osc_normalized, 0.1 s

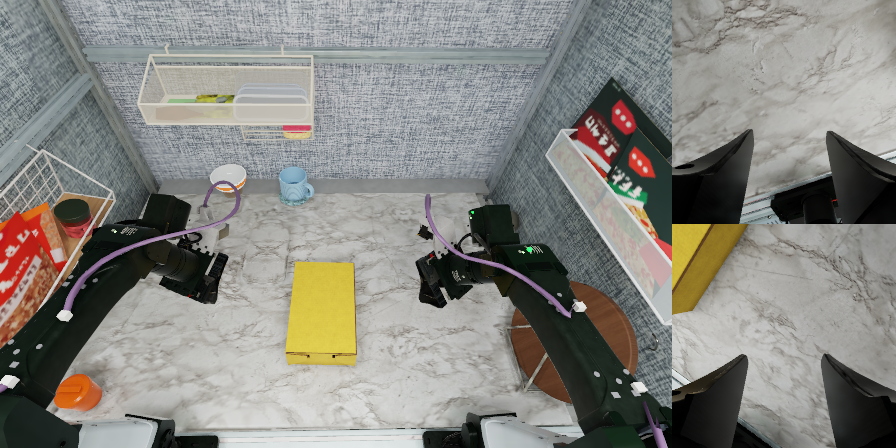R 273 -236 188, 43 43 -80, 61 -79 -9, 60. L 274 253 179, 35 -18 -92, -40 -91 2, 59. Camera -76 -17 806, 65 -2 -76, -2 -100 1

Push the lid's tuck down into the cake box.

[-0.003, -0.017, 0.010, -0.031, 0.022, -0.038, -0.42, 0.000, -0.003, 0.000, 0.000, -0.002, -0.004, -0.42]
